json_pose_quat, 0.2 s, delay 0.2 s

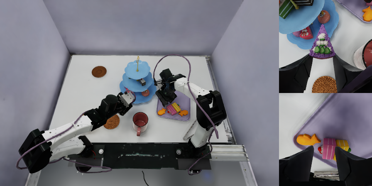R 291 -172 57, 12 12 -99, 58 -81 -3, 48. L 247 79 137, 67 -60 -44, -73 -64 -25, 46. Camera -165 19 933, 52 -1 -86, 0 -100 2
{"right": {"position": [0.291, -0.172, 0.057], "rotation": [0.038, -0.949, -0.305, -0.073], "gripper": 0.048}, "left": {"position": [0.247, 0.079, 0.137], "rotation": [0.119, 0.743, -0.409, 0.516], "gripper": 0.046}}

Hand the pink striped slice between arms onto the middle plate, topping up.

{"right": {"position": [0.299, -0.179, 0.054], "rotation": [0.013, -0.952, -0.293, -0.085]}, "left": {"position": [0.238, 0.099, 0.093], "rotation": [0.107, 0.838, -0.177, 0.505], "gripper": 0.000}}
